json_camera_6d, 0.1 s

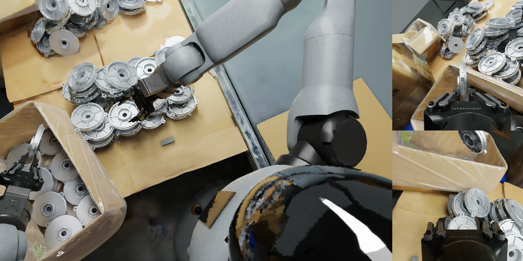R -222 -54 854, -67 35 66, -49 -87 -4, 57. L -445 66 742, -25 -54 80, 82 32 48, 15. Camera 1026, 0 -31 -95
{"right": {"position": [-0.222, -0.054, 0.854], "rotation": [-0.556, 0.353, -0.752, -0.492, -0.869, -0.044], "gripper": 0.057}, "left": {"position": [-0.445, 0.066, 0.742], "rotation": [0.515, -0.776, -0.364, 0.819, 0.320, 0.477], "gripper": 0.015}}

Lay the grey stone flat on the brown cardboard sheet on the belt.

{"right": {"position": [-0.204, -0.040, 0.872], "rotation": [-0.639, 0.357, -0.681, -0.496, -0.868, 0.010], "gripper": 0.052}, "left": {"position": [-0.458, 0.085, 0.759], "rotation": [0.630, -0.733, -0.258, 0.729, 0.442, 0.523], "gripper": 0.000}}
